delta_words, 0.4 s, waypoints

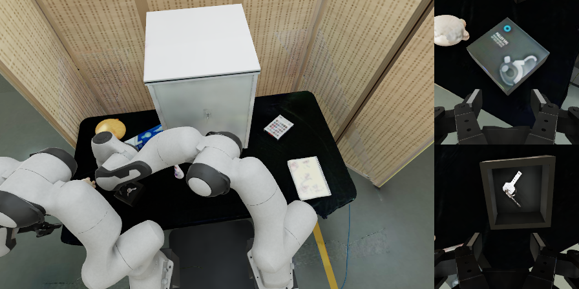R -475 1069 436, -16 97 -18, 85 3 -53, 56. L -724 1099 305, 44 83 34, 58 2 -81, 56. Camera 1191, -2 85 52, 100 2 0

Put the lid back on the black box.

R left 62 up 2 near 16 tipnear 7 cw 14 tipleft 3 close 1 L left 5 up 11 near 1 tipnear 1 cw 2 tipright 1 close 1
